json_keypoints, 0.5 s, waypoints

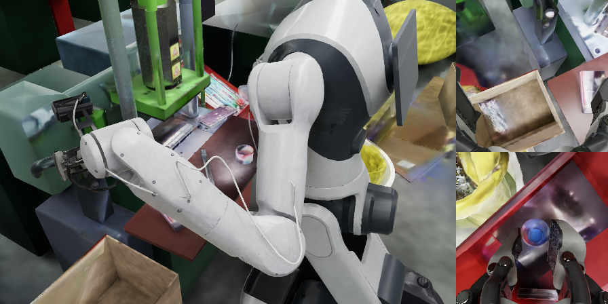R 245 -379 40, -35 31 -89, 65 76 1, 29. L 357 445 419, 76 -30 -58, -40 -92 -4, 121. Camera -201 840 922, 38 -69 -62, -87 -48 1
{"right": {"points": [287.1, -416.1, 145.8, 229.2, -397.9, 39.4, 261.0, -360.8, 39.7]}, "left": {"points": [266.2, 481.4, 489.1, 328.7, 380.8, 416.1, 385.0, 509.5, 422.3]}}

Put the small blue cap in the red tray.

{"right": {"points": [285.1, -416.2, 120.8, 223.1, -402.3, 14.8, 261.4, -357.1, 14.8]}}
